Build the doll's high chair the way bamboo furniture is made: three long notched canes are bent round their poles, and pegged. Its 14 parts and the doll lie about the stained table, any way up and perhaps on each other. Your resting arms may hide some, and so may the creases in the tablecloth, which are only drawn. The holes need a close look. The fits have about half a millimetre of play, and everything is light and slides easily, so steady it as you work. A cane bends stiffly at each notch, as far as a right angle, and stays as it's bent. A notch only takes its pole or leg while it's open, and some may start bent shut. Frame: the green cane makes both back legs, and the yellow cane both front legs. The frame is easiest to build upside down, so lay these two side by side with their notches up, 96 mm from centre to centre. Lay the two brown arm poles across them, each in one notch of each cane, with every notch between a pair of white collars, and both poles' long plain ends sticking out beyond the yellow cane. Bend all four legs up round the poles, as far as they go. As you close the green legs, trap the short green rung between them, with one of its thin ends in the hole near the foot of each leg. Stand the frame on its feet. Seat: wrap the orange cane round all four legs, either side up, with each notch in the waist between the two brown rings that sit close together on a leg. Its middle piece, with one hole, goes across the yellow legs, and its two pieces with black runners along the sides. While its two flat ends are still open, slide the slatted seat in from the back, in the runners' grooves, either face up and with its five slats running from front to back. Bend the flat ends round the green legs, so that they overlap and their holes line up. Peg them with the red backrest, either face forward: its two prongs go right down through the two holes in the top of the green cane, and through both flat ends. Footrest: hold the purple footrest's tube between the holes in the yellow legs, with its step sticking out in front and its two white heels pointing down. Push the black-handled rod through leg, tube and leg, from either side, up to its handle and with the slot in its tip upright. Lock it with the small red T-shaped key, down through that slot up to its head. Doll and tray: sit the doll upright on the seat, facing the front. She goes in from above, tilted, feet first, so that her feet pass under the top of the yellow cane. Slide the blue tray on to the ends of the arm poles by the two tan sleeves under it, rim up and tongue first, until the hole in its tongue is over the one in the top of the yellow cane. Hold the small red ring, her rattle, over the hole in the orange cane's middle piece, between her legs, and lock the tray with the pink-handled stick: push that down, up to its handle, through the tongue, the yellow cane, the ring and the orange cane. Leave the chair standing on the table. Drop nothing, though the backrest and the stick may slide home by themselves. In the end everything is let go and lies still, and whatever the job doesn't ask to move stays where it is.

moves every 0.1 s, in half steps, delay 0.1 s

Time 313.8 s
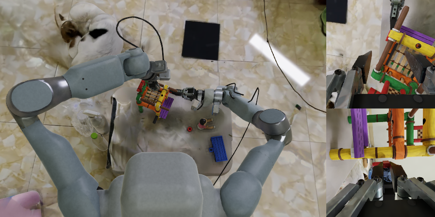C569 R507793388401502514498400501012e602727319 L494764387526594522504522402055e405660323

R502502498
hold
R500500498
R500502498
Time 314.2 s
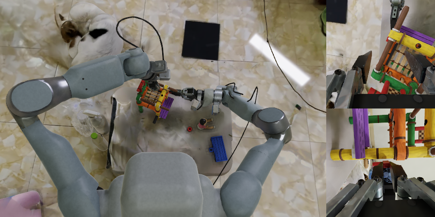C569 R506793387401502514498400501012e601726320 L494764387526594522504522402055e405660323

R502502498e496488510
R502502496e494488510
R498502494
R498500498
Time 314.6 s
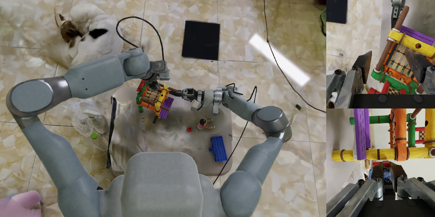C569 R507794387401502514498400501012e601725321 L494764387526594522504522402055e405660323

R498500498
R498500498
R500502498
hold
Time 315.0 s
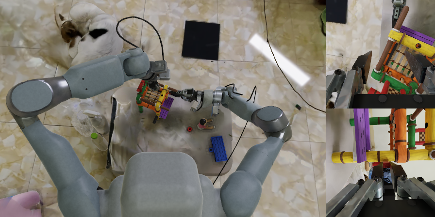C569 R506794386401502514498400501012e601725321 L494764387526594522504522402055e405660323

Re496494506
Re496494506
hold
hold
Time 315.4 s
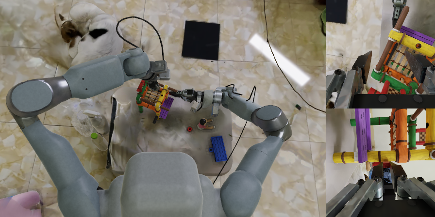C569 R506794386401502514498400501012e600724322 L494764387526594522504522402055e405660323

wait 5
R500500500500502500490
hold
hold
hold
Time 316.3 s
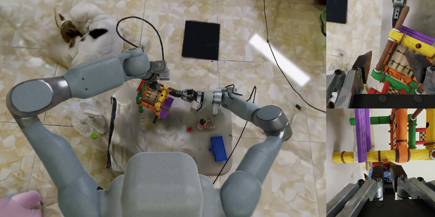C569 R506794386401502515498400501012e600724322 L494764387526594522504522402055e405660323

hold
Re496492506
Re496492506
hold
hold
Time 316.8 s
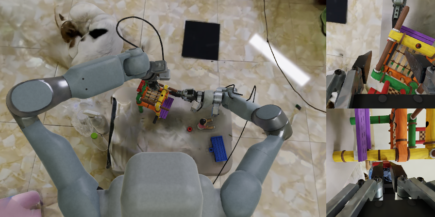C569 R507794386401502515498400501012e600723322 L494764387526594522504522402055e405660323

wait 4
R500504500
R498508498
R500514498
R502518498
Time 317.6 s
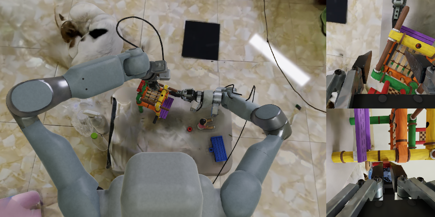C569 R506795386401502515498400501012e600724323 L494764387526594522504522402055e405660323

R502514498
R502508498
R502506498
R502506498
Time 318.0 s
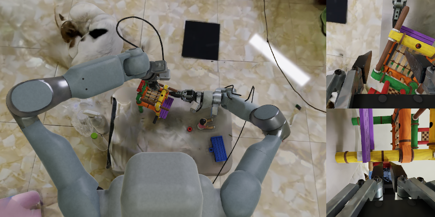C569 R506796386401502515498400501012e599725323 L494764387526594522504522402055e405660323

R502506498
R502506498
R502506498
hold
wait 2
